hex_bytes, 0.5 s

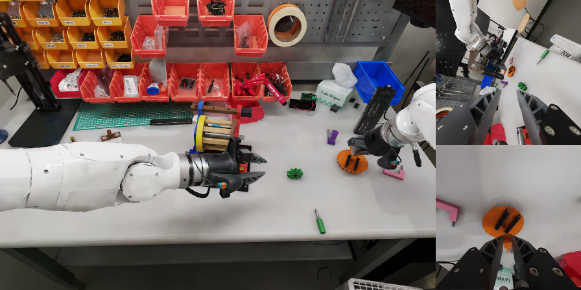R 428 604 522, -7 92 39, -100 -7 -2, 13. L 107 508 387, 90 33 29, -17 87 -47, 27. Camera 672, 0 74 67, 100 0 0

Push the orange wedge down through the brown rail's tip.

91AB3D6C9639938618FFF7FE81180580F7F57FEA9A
